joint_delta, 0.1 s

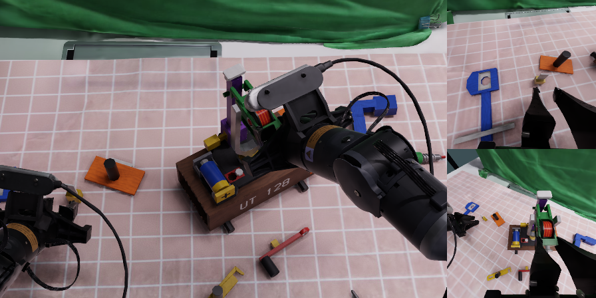R joints 32 94 -76 -3 31 3, 395 -38 218, 60 38 -70, 54 -84 0, 32. L joints -1 90 -29 31 -14 -26, 353 272 51, 70 -12 -71, -17 -99 0, 29. Camera -1 14 861, 49 1 -87, 3 -100 0

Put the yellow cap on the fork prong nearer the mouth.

R503504497492494504495 L500500500500500500501
